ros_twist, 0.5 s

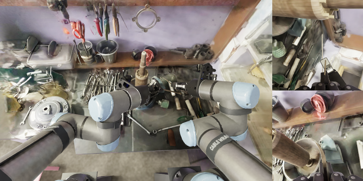R 432 -215 215, 59 42 -69, 16 -90 -41, 9. L 381 -130 259, 48 -72 -50, 43 -31 85, 2. Camera 76 -1 771, 51 -4 -86, -4 -100 2

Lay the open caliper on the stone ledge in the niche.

right_twist: {linear: {x: -0.002, y: -0.027, z: -0.009}, angular: {x: -0.21, y: 0.16, z: -0.42}}
right_gripper: {position: 0.000}
left_twist: {linear: {x: 0.000, y: 0.000, z: 0.000}, angular: {x: 0.00, y: 0.00, z: 0.00}}
left_gripper: {position: 0.000}
